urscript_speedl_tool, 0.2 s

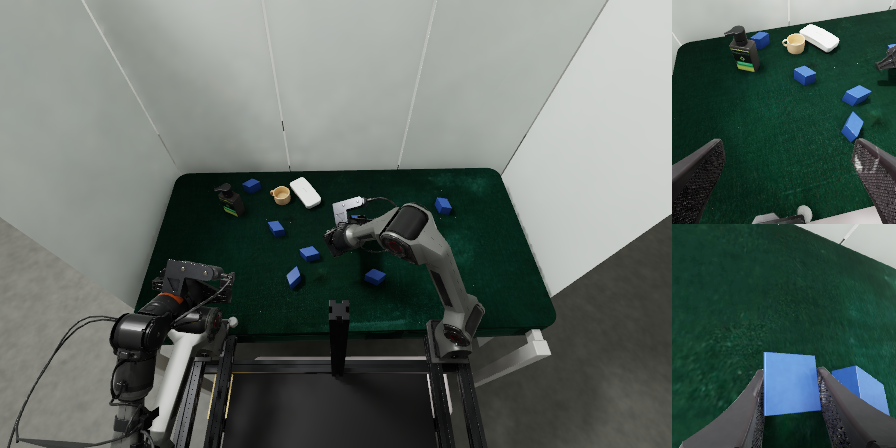R 70 887 601, 29 65 70, 91 -42 0, 37. L -289 694 329, 12 61 79, 98 4 -18, 100. Camera 941, 0 83 56, 100 0 0

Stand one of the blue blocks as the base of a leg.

speedl(in_tool([0.004, -0.002, 0.000, 0.00, 0.00, 0.00]), a=5) # right
rq_move(188) # right
speedl(in_tool([0.000, 0.000, 0.000, 0.00, 0.00, 0.00]), a=5) # left
rq_move(0) # left
